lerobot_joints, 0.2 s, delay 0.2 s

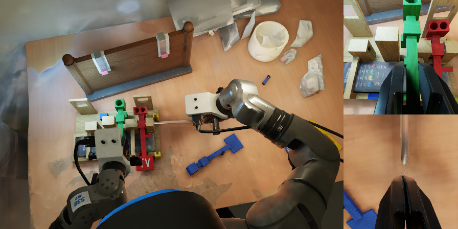R joints -34 -58 26 -10 4 48 67, 255 -184 41, 9 33 -94, 94 -35 -3, 0. L joints -35 37 -33 -36 -86 50 71, 283 35 95, 75 -27 -60, -33 -94 1, 14. Camera 90 -14 687, 32 -14 -94, -40 -92 0
{"right_j1.pos": -33.9, "right_j2.pos": -57.6, "right_j3.pos": 26.2, "right_j4.pos": -10.2, "right_j5.pos": 4.1, "right_j6.pos": 47.8, "right_j7.pos": 66.8, "right_grip.pos": 0, "left_j1.pos": -35.2, "left_j2.pos": 36.7, "left_j3.pos": -32.8, "left_j4.pos": -36.3, "left_j5.pos": -85.6, "left_j6.pos": 50.0, "left_j7.pos": 71.2, "left_grip.pos": 17}

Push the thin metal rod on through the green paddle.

{"right_j1.pos": -33.9, "right_j2.pos": -57.6, "right_j3.pos": 26.2, "right_j4.pos": -10.2, "right_j5.pos": 4.1, "right_j6.pos": 47.8, "right_j7.pos": 66.8, "right_grip.pos": 0, "left_j1.pos": -31.7, "left_j2.pos": 38.4, "left_j3.pos": -34.1, "left_j4.pos": -34.7, "left_j5.pos": -77.7, "left_j6.pos": 47.5, "left_j7.pos": 63.5, "left_grip.pos": 0}
